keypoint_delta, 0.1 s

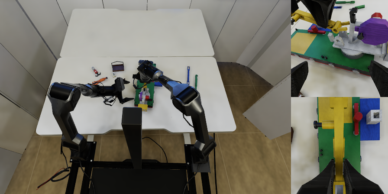R 18 839 595, 2 94 33, 99 2 -11, 12. L -78 865 539, 78 52 35, 26 23 -94, 99. Camera 968, 2 87 50, 100 -2 0

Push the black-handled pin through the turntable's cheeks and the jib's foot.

R498508500515502496492501499 L500500500501501496499499504
